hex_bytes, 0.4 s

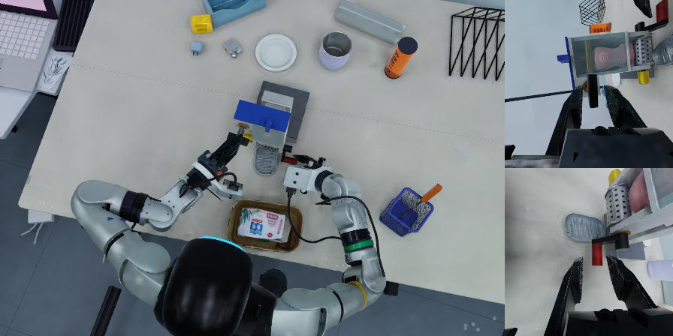R 97 1080 330, -53 64 55, 23 -52 82, 33. L -35 940 336, 67 8 74, -12 99 0, 29. Camera 1130, 0 96 28, 100 0 0

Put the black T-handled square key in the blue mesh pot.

9338205B564884763A94E58E8AA5FD7ED7037F2A0B
